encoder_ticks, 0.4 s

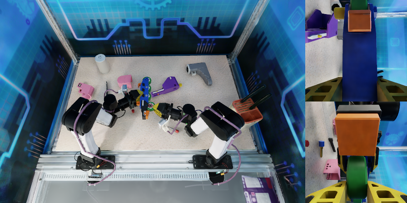R joints 36 100 19 81 -33 -92, 253 -8 145, 35 94 -1, -1 1 100, 20. L joints -21 105 26 78 39 -90, 335 65 147, 51 -86 -2, 1 -2 100, 33. Camera -164 -8 951, 49 1 -87, 0 -100 -2
2456,3191,2265,2965,1667,1007,20,1811,3237,2343,2932,2488,1028,33

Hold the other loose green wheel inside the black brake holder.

2461,3203,2275,2997,1674,1011,6,1805,3237,2344,2936,2480,1023,19
